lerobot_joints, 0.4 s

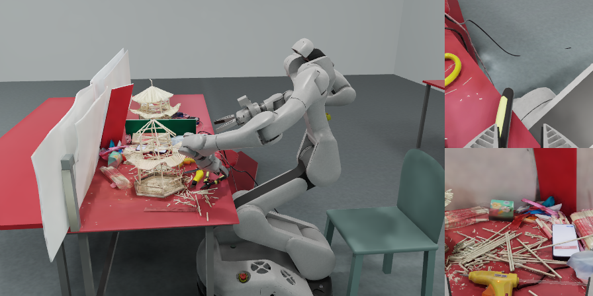R joints -143 5 10 -165 5 -23 6, 356 -274 185, 93 -3 -36, -3 -100 2, 119. L joints 11 47 83 -82 -29 -11 -77, 359 22 49, -44 -61 -66, -82 57 3, 36. Camera 539 1788 822, -10 -93 -34, -99 10 0
{"right_j1.pos": -143.2, "right_j2.pos": 4.8, "right_j3.pos": 9.6, "right_j4.pos": -165.3, "right_j5.pos": 4.6, "right_j6.pos": -23.3, "right_j7.pos": 5.8, "right_grip.pos": 99, "left_j1.pos": 11.1, "left_j2.pos": 47.0, "left_j3.pos": 82.8, "left_j4.pos": -82.3, "left_j5.pos": -28.7, "left_j6.pos": -11.1, "left_j7.pos": -77.2, "left_grip.pos": 30}

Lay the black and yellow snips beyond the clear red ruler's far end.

{"right_j1.pos": -143.2, "right_j2.pos": 4.8, "right_j3.pos": 9.6, "right_j4.pos": -165.3, "right_j5.pos": 4.6, "right_j6.pos": -23.3, "right_j7.pos": 5.8, "right_grip.pos": 99, "left_j1.pos": 8.5, "left_j2.pos": 45.0, "left_j3.pos": 86.0, "left_j4.pos": -81.2, "left_j5.pos": -28.9, "left_j6.pos": -11.9, "left_j7.pos": -74.7, "left_grip.pos": 31}
